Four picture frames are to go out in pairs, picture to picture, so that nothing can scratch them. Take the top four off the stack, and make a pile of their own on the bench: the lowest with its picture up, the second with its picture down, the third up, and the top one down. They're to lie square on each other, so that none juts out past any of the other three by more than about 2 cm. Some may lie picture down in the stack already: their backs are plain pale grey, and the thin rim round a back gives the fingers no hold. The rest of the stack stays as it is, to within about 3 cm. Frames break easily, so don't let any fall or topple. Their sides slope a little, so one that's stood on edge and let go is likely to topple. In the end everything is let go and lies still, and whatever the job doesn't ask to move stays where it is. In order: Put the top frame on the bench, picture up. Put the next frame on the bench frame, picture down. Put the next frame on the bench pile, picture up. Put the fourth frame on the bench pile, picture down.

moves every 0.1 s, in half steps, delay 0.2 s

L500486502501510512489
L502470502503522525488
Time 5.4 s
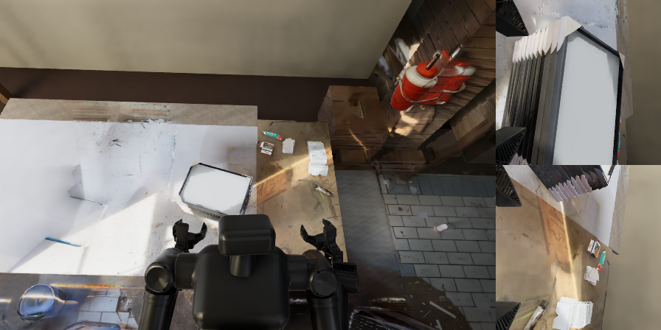C562 R583819342479555581597499526103e574754212 L442823343510557581599502487103e428752211

L506460505505526529479e416476513
L508466505505526531484e413476519
L511470507505530531479
L511474509505528529485
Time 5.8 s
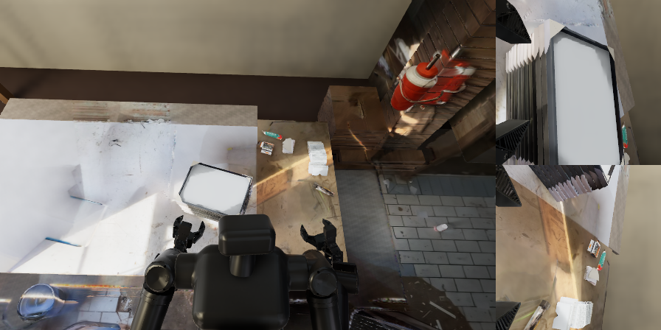C562 R583819342479555581597499526103e574754212 L441817344510557581595519475088e420750213

L509482511505528529479
L511488511505528529485
L512494515503526530479
L516496522503526530485
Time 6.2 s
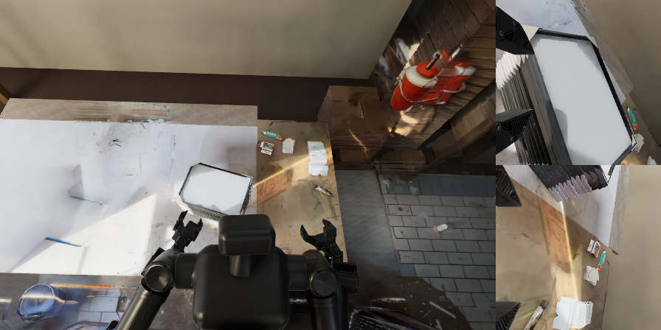C562 R583819342479555581597499526103e574754212 L443813346514557581580542457062e405747219

L521494530505528529479
L520496534505528529485
L522496541503528528479
L523496545501528528485
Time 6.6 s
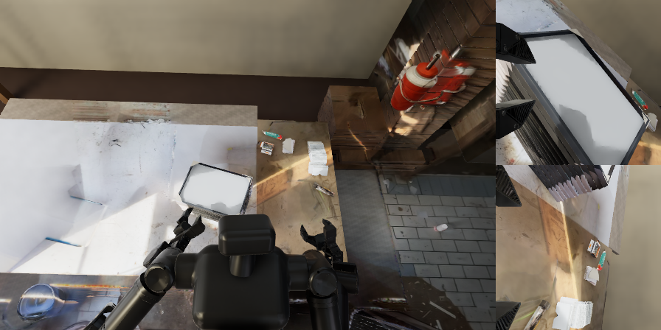C562 R583819342479555581597499526103e574754212 L445813351516559579560558445040e395749231

L524492553501530528480
L526492557501530528486
L525490565501528530484e478526606
L529490569501528530490e490528608
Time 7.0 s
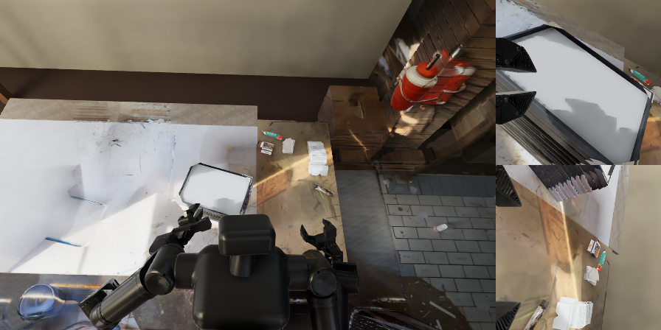C562 R583819342479555581597499526103e574754212 L449814357518564575539565435021e388752246

L532488578499526526487
L531488582497524524492
L523484569500518516500
L525486569497514514500
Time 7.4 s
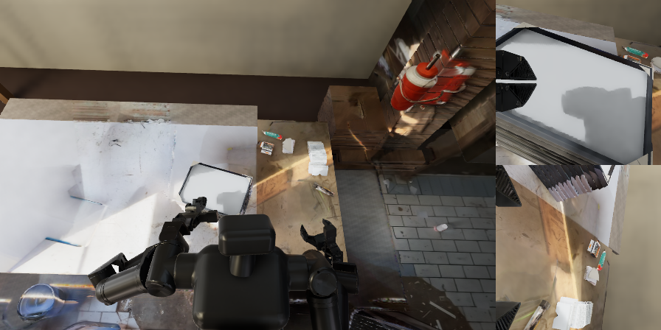C562 R583819342479555581597499526103e574754212 L455815370518571568509567427000e386758268

L527496569490514515500
L534490580491514513500
L531490582489512513500
L531494582484512514500
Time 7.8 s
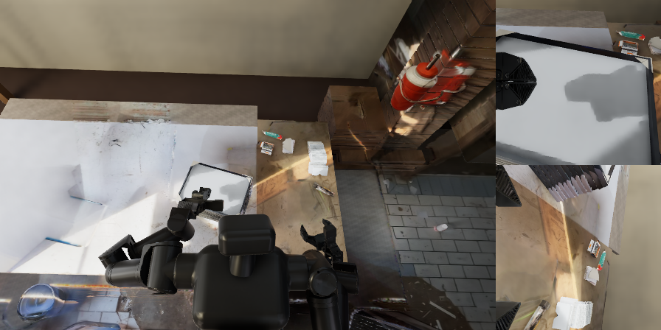C562 R583819342479555581597499526103e574754212 L459815382518578560494561421000e391762285

L530492576485510512500
L530492576483508510500
L532498576479510510500
L528496571483508508500
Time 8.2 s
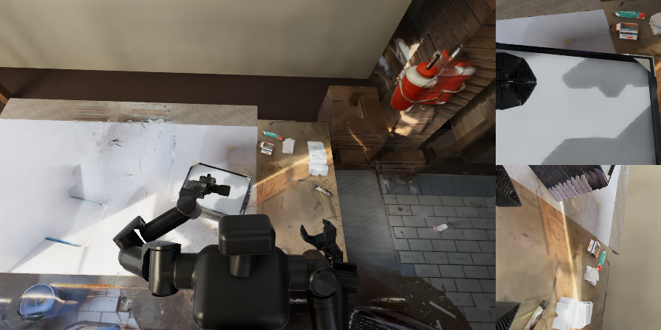C562 R583819342479555581597499526103e574754212 L464817394514588546483548414000e400763302

L528494571483506508500
L531500566479506510500
L529496566481506508500
L521492545489504505500
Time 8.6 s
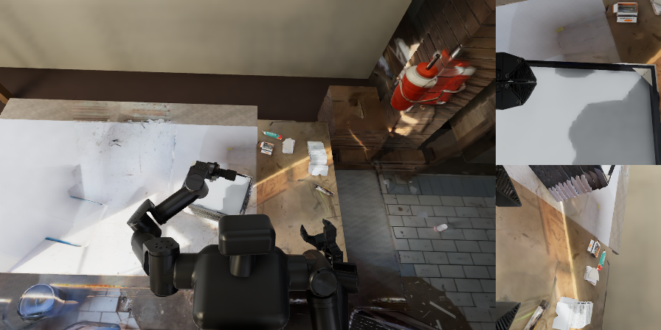C562 R583819342479555581597499526103e574754212 L469819406510595531475532409000e411760318

L516494534492502503500
L517502528490502503500
L515500530489500505500
L513498526492500503500
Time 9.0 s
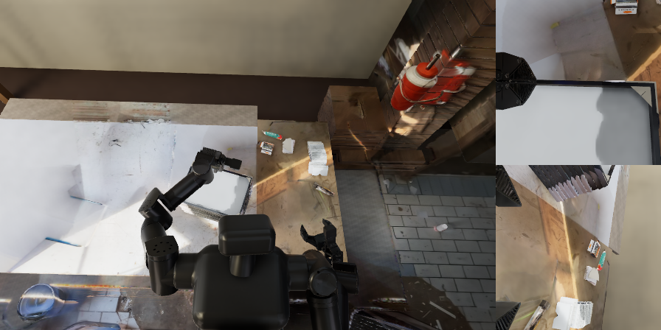C562 R583819342479555581597499526103e574754212 L473819414507597523473524407000e420755328

L514496522494502501500
L510498517494502501500
L508498515494502503500
L508498515
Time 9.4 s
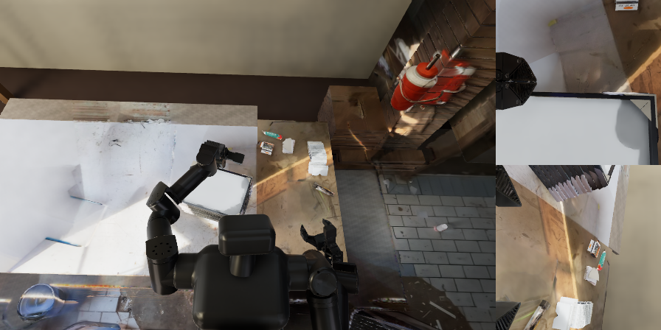C562 R583819342479555581597499526103e574754212 L474820417506598518472519406000e426752332

L510498515496500502500
L509500511
L505498507
L504498502
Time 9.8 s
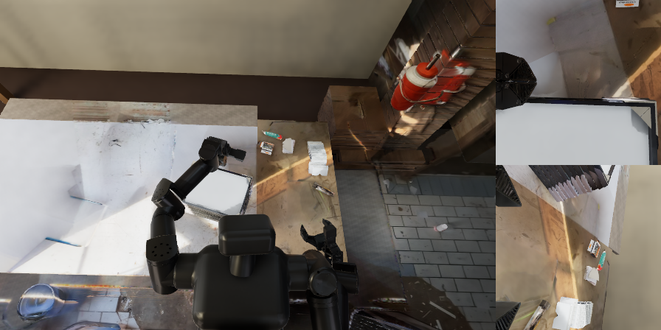C562 R583819342479555581597499526103e574754212 L475820420504599514472514405000e431749335

hold
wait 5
L496524500
L492546501
L488546483494500501500
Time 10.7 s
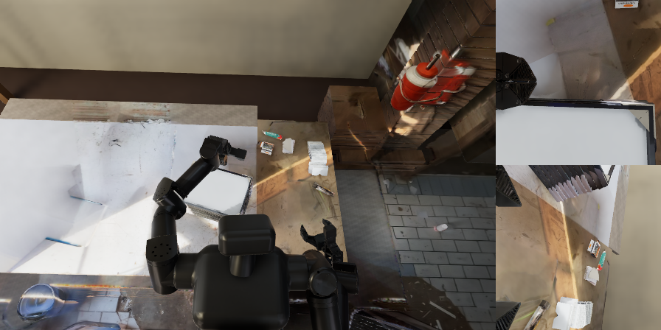C562 R583819342479555581597499526103e574754212 L476820421504599514471515405000e433749336

L489528471490500503500
L490516465485500504500
L486510460481500506500
L485506456481500506500
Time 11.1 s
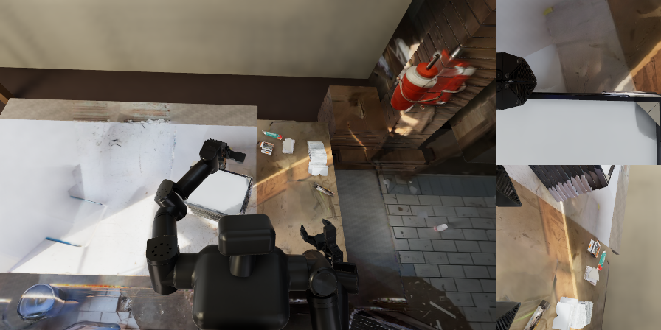C562 R583819342479555581597499526103e574754212 L474827418503599510471510405000e433750335

L483506450481500506500
L482506448485500504500
L480506445492500503500e455506485
L478504445500500502500e434512475
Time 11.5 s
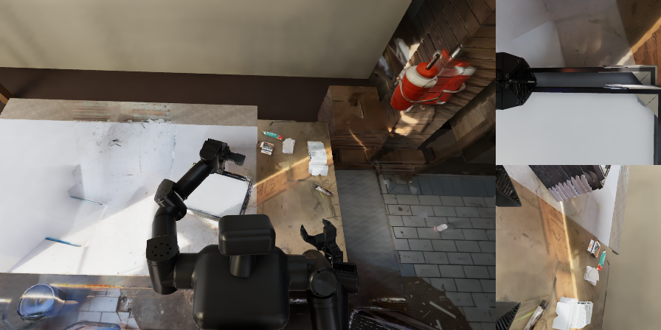C562 R583819342479555581597499526103e574754212 L472827408499600497470497405000e430751334

L474502447506500501500
L482478460515500496500
L487458472521500492500
L488454477531500489500
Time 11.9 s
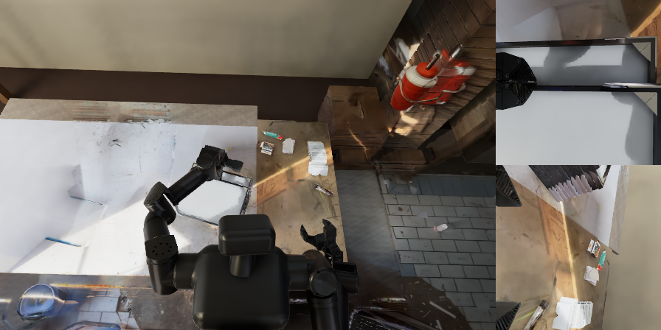C562 R583819342479555581597499526103e574754212 L469826400500600500471500404000e421753330

L485462472537500490500
L481484452535500490500e416512420
L480498442536500488500e419512411
L474506429533500490514
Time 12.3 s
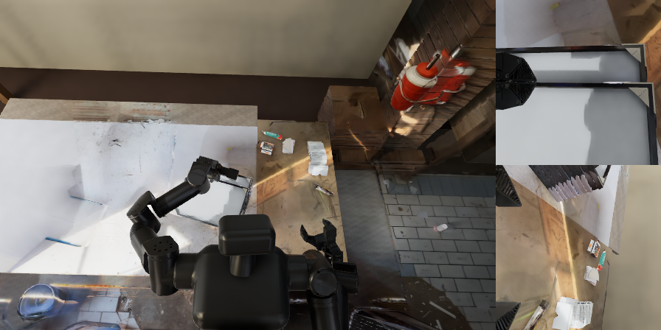C562 R583819342479555581597499526103e574754212 L468816395509596527472529408000e404756316

L471510416531500489505
L478510441517500494500
L478512439515500496500
L476500441527500493500
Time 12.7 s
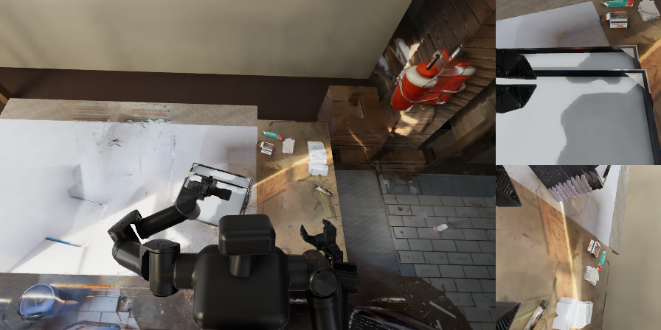C562 R583819342479555581597499526103e574754212 L464816385515587547475549417005e392756301

L477510431519500496505
L476514427517500496506
L478504427525500493506
L476512427519500494505
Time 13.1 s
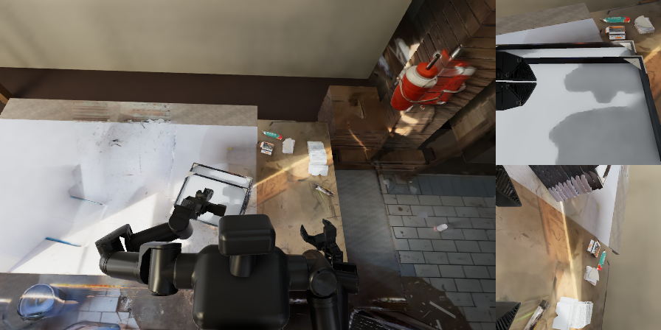C562 R583819342479555581597499526103e574754212 L461815375520575563478566428002e383752286

L476516423517500494506
L474510423523500492505
L476514425517500496500
L476518423517500496500
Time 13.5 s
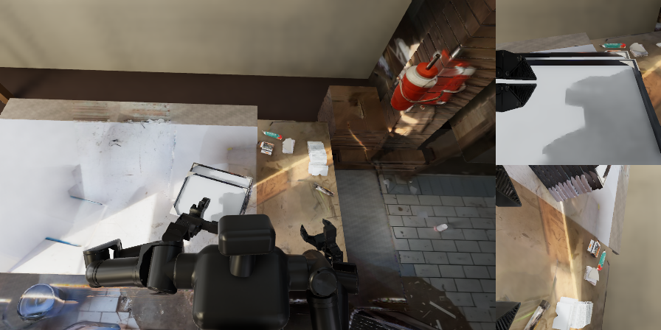C562 R583819342479555581597499526103e574754212 L457814365523562575482579441005e378746276

L478508425527500493500
L481518436517500496500
L481524434517500496515
L479514435527500491515
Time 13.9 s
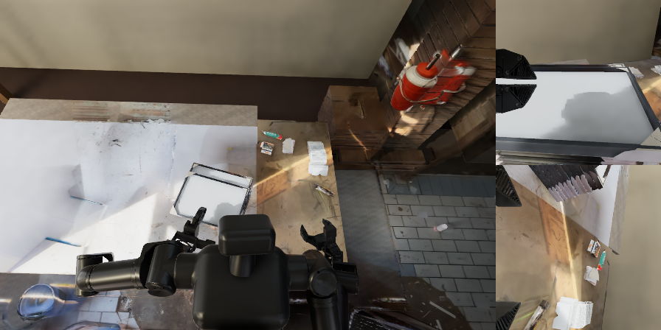C562 R583819342479555581597499526103e574754212 L453815350526545585487589457006e375740268

L482526440515500496512
L486536448519500496528
L487536452531500489525
L488562462533500490532
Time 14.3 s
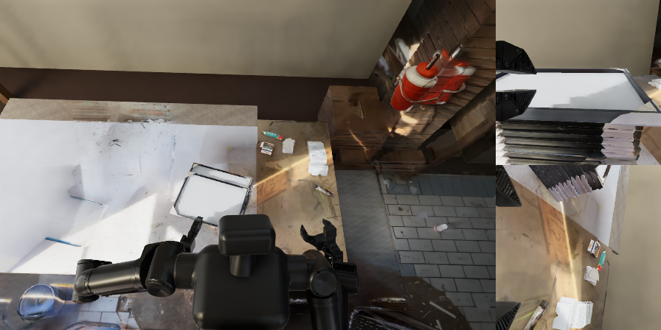C562 R583819342479555581597499526103e574754212 L450816341529526592492597475025e377743262

L495566487535500490521e563584457
L505544529525498495513e555570478
L509522549510496499505
L514500554508498497500
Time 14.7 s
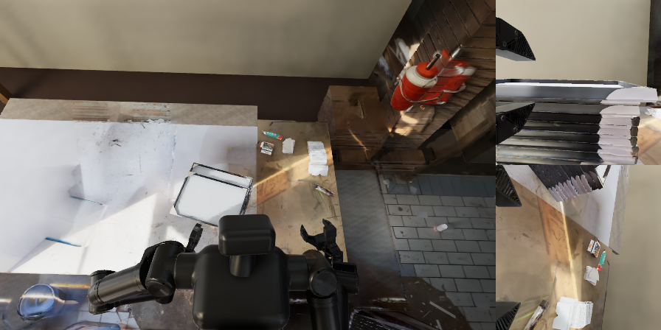C562 R583819342479555581597499526103e574754212 L449827337530504595499600496057e385754257

L511498545
L508498537
L507496529
L505498525
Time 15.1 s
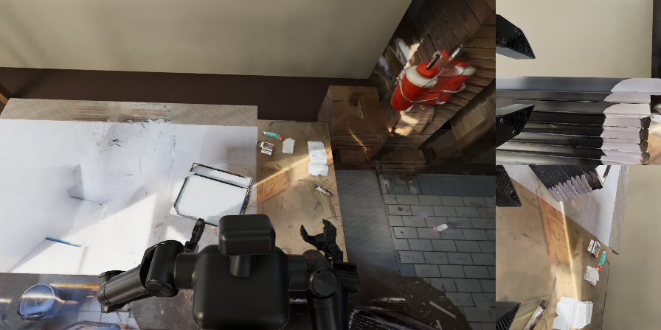C562 R583819342479555581597499526103e574754212 L452828346529501596500600499058e389760258

L504498521
L504498519
L504498517
L504498519
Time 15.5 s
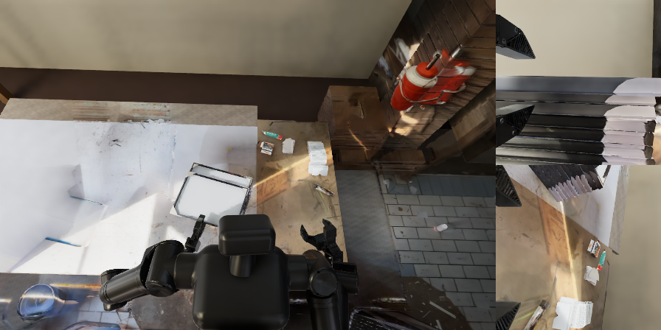C562 R583819342479555581597499526103e574754212 L453828350529500596500600500058e390761259

L502498516
L501498510
L500498504
hold
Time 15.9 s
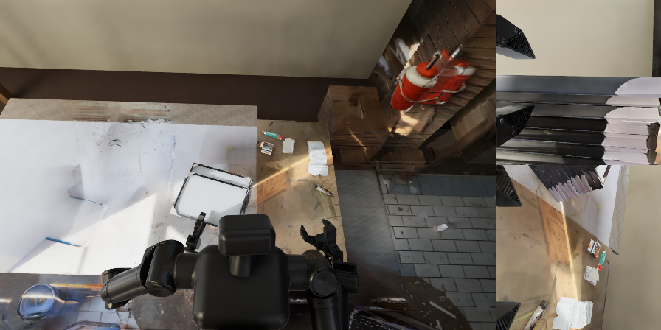C562 R583819342479555581597499526103e574754212 L454828352529500596500600500058e390762260

hold
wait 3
L500504500500500500483
L500510500500500500483
L500508500500500500460
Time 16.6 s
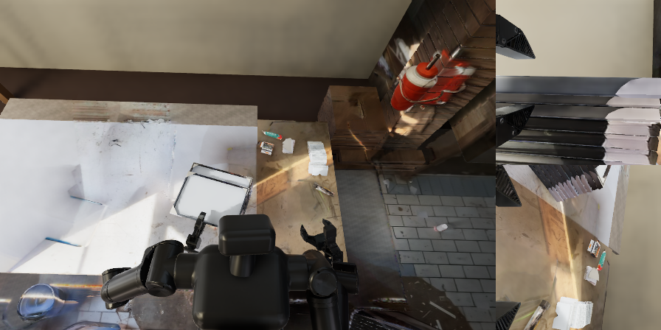C562 R583819342479555581597499526103e574754212 L454828352529500596500600500055e390762260

L500502500500500500460
L502500500500500500464
L502500500500500500481
L500500500500500500483
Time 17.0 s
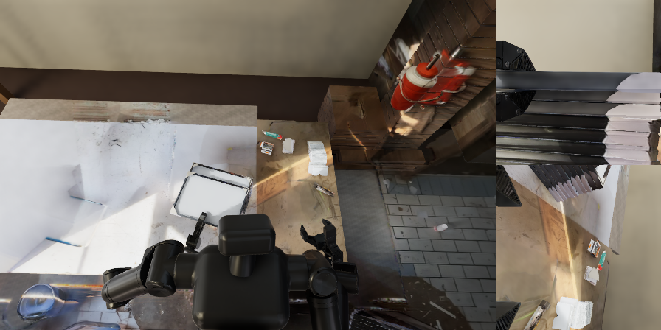C562 R583819342479555581597499526103e574754212 L454828352529500596500600500019e390762260

L500502500500500500483
L500502500500500500483
L492476501
L483450504
L459430512500490496490
L440426520501478492490
L435440521501470488490
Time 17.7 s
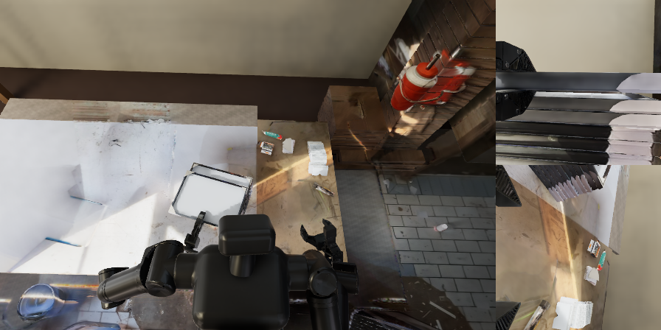C562 R583819342479555581597499526103e574754212 L451823353528501596500600498019e388759260

L440454520502466486490
L442464518502464486490
L446466518502464484490
L444470518504464482490
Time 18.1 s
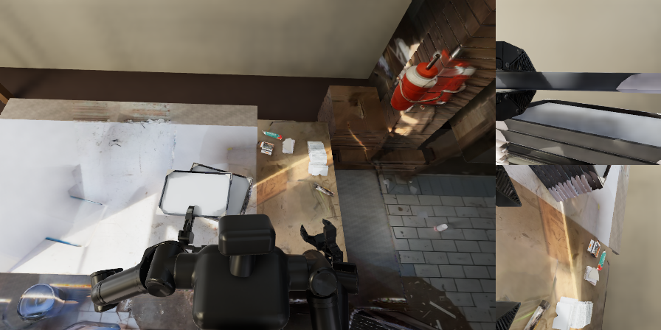C562 R583819342479555581597499526103e574754212 L438815357506502600508600498019e385755258

L440470520504464482490
L433474523506464481490
L431476525508466481490e531522471
L454482515507478489490e522516478
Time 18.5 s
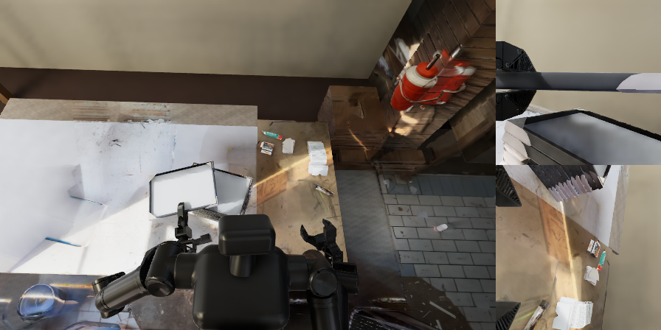C562 R583819342479555581597499526103e574754212 L424811360478504597522597502019e389758253

L452486513505480487490
L438488519506478483490
L444482520507480487490
L442484518508480485490
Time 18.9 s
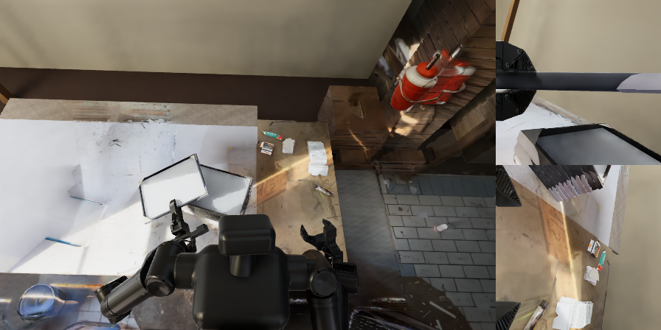C562 R583819342479555581597499526103e574754212 L415810363465505594531595507019e393761250

L434488519508478481490
L440484520507482487490
L440486518508482485490
L433488521508480479490
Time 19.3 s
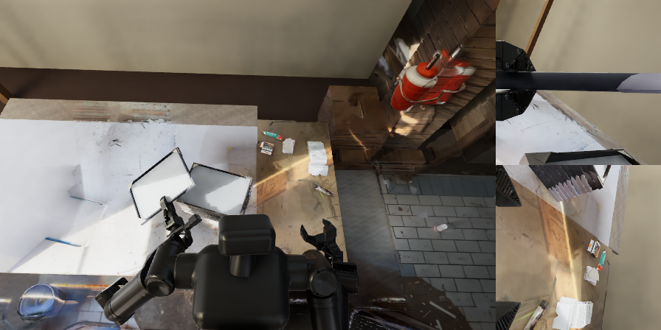C562 R583819342479555581597499526103e574754212 L402809367452508587542590515019e395763248

L440486518510482483490
L442486518510482483490e519514494
L440490520508482481490
L438484519510484483490
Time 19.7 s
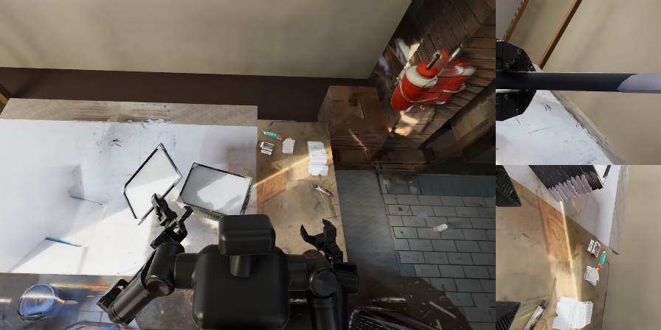C562 R583819342479555581597499526103e574754212 L393809370444512582551583523019e397764248

L462484512509490493490
L469486509507492495490
L471490511507492493490
L466486512507492493490
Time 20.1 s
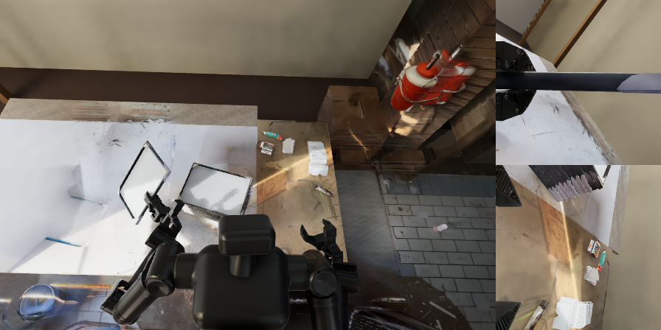C562 R583819342479555581597499526103e574754212 L384809372439516577558576530019e400766247

L473488511507494493490
L477486508507494495490
L479488506504494496490
L479488508504496496490
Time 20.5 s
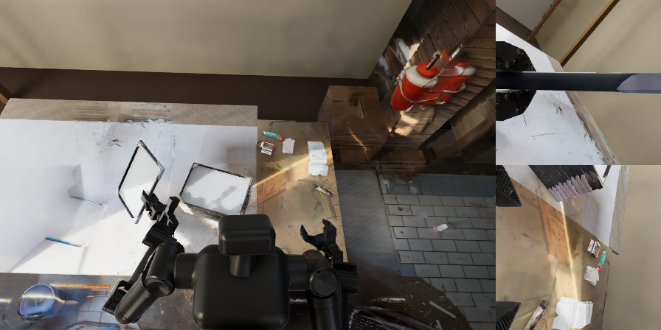C562 R583819342479555581597499526103e574754212 L379809373436517575561572535019e401767248

L479488508504496496490
L479488508506494497490
L487488505527490473490
L492488503550486449490
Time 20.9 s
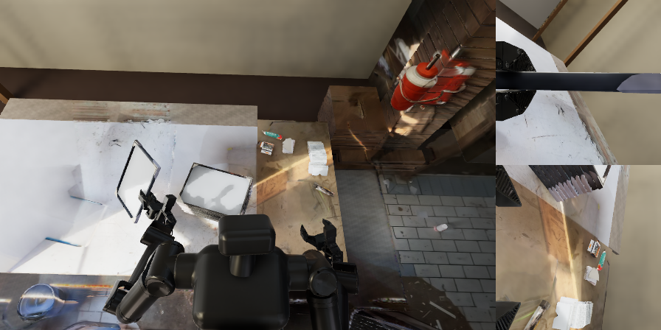C562 R583819342479555581597499526103e574754212 L376809374435519574562569537019e404769247

L489494495564480430490
L487500493571476421490
L489498493573474417490e601542499
L490496495573476417490
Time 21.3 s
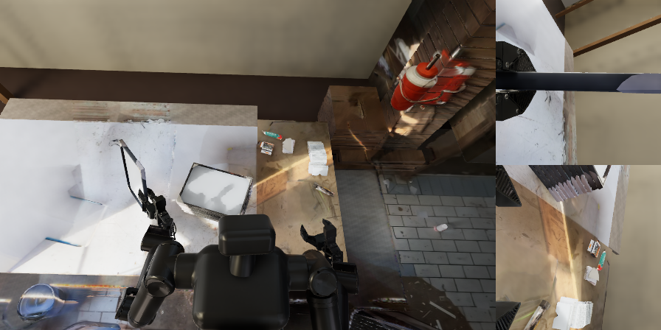C562 R583819342479555581597499526103e574754212 L377808376436518575577523560019e413773245

L492494497575476418490
L492494497575476418490
L494494499568478427490e538514522
L494490499559480436490e514508518
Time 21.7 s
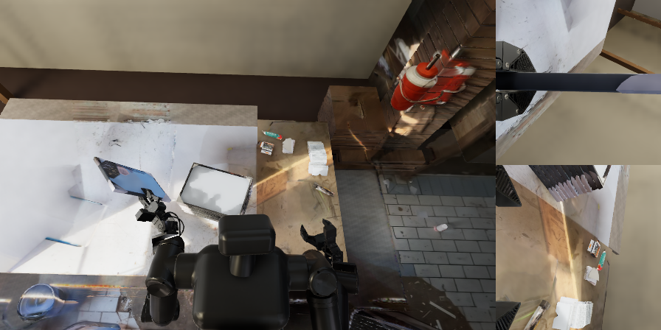C562 R583819342479555581597499526103e574754212 L376809375436519574550437559019e432780246

L499490506532492467490
L502484504511498493490
L496488502
L496490500
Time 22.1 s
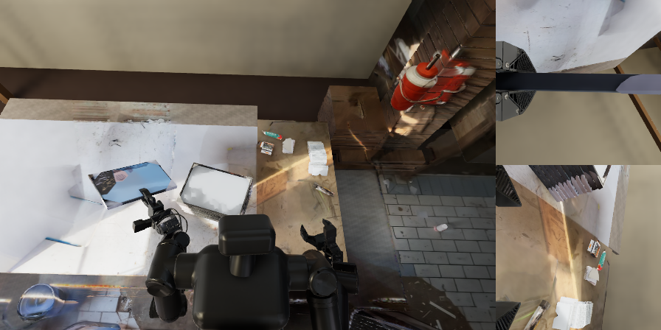C562 R583819342479555581597499526103e574754212 L376809375435519573524413544019e436782249

L498490500
L496490500
L498492502
L498496500
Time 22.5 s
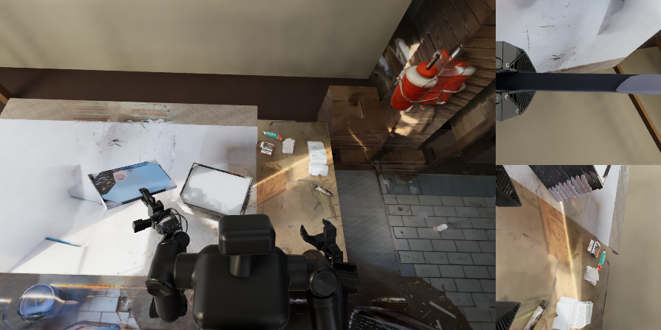C562 R583819342479555581597499526103e574754212 L376808375435518574524413543019e436782249

L498496500
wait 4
L484524502502498484490
L467548505505498470490
L457556505506496466490e456498513
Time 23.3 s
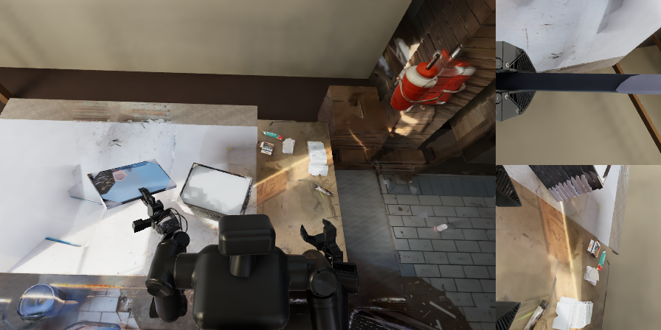C562 R583819342479555581597499526103e574754212 L374810375435520573520412542019e435782249

L457558505504494466490e448496514
L477532508500498482490
L479534508502498484490
L471552505503496474490e468496517
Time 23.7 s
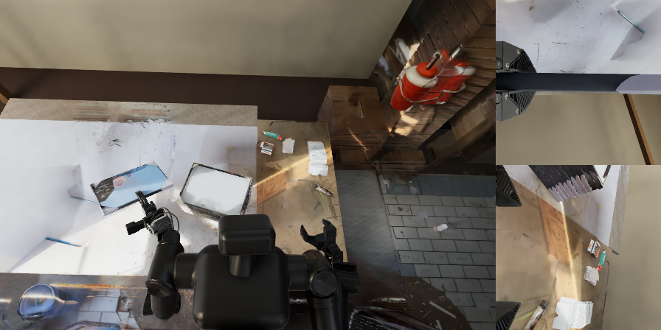C562 R583819342479555581597499526103e574754212 L367820375438532572499408540019e429781251

L474546501500496478490e462494514
L475540507502496486490
L479558510502496480490
L477566504500494478490
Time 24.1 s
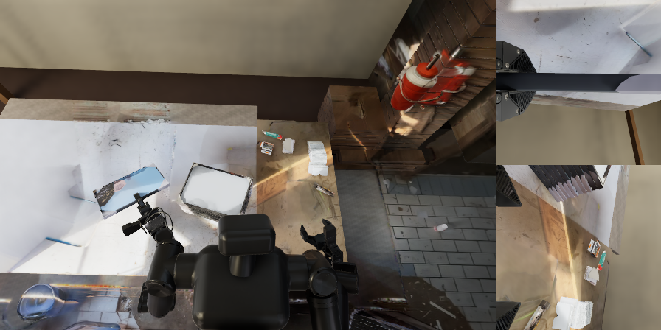C562 R583819342479555581597499526103e574754212 L363828376441539571486409538019e425781254

L479562504502494486490e481500526
L485566504501496490490e481500528
L493568505499500492490
L498568504
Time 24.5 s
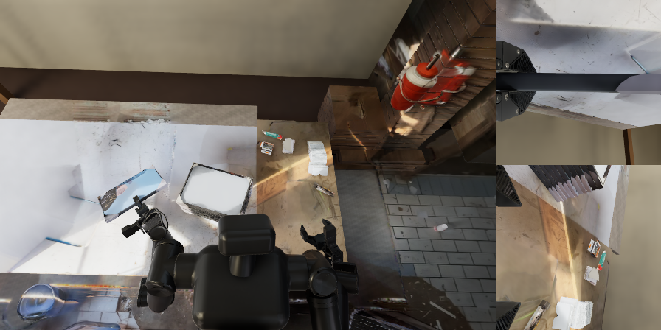C562 R583819342479555581597499526103e574754212 L358843376444546569472411536019e423781259

L500572504
L504548502
L508534503498500498504
L506528505
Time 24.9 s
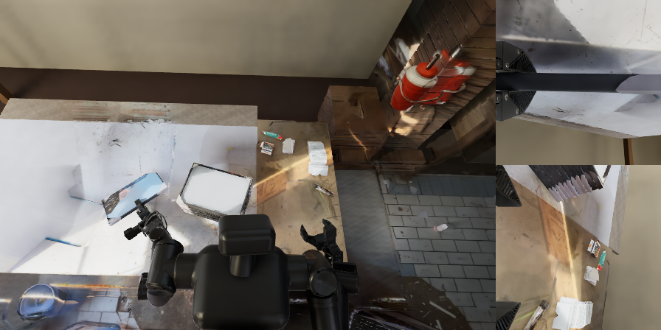C562 R583819342479555581597499526103e574754212 L357855376444547568471412537019e422782265

L515548492500502498526e495500513
L524556482500502498525e499500510
L529566471496502500532
L534570467498500498520
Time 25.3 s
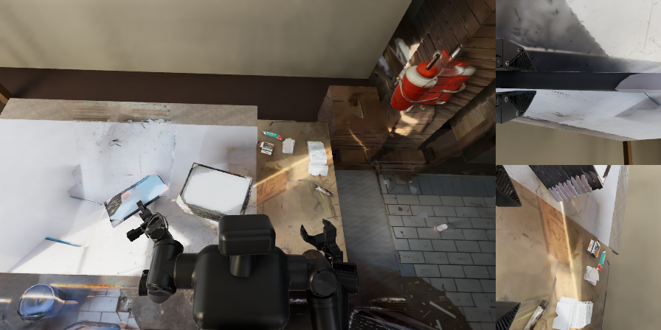C562 R583819342479555581597499526103e574754212 L358861375444546569471411536036e423782267

L527550477498500496512
L524546479
L527548477
L541546458
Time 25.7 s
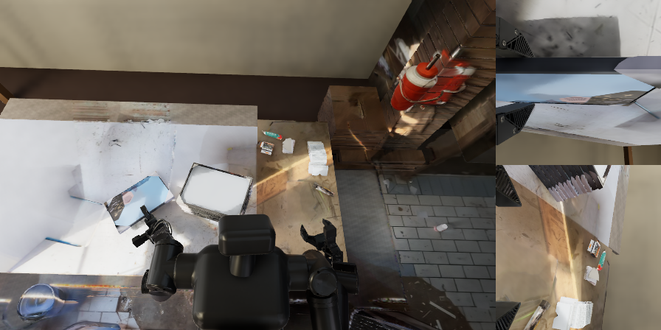C562 R583819342479555581597499526103e574754212 L362870371444545569472411535055e425783268

L548528449e508500461
L546486447e500492426
L544456448
L533424459
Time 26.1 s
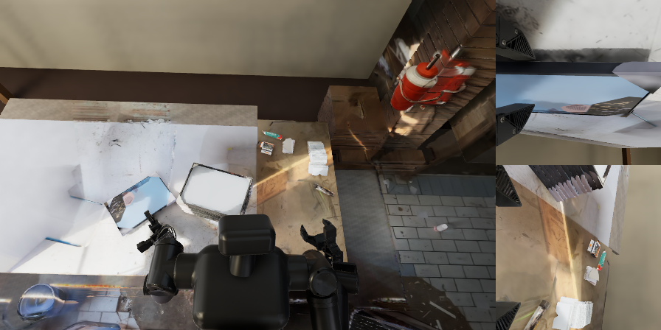C562 R583819342479555581597499526103e574754212 L369872363444546569471411535056e426783262

L526412467
L517398478498500498485
L510394481498502498485e468466438
L507440487498502498488e474476463
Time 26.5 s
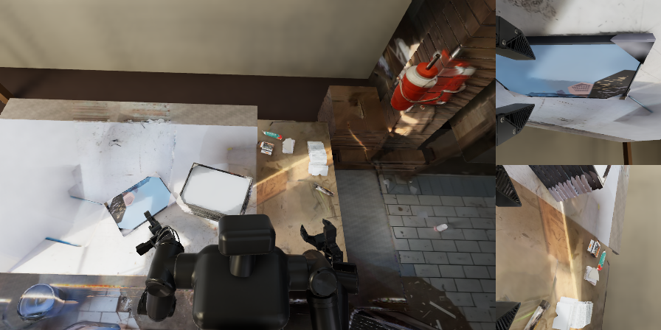C562 R583819342479555581597499526103e574754212 L373853359444546569471411536053e425779248

L509488493498502498495
L509516491
L507514495
L507514495
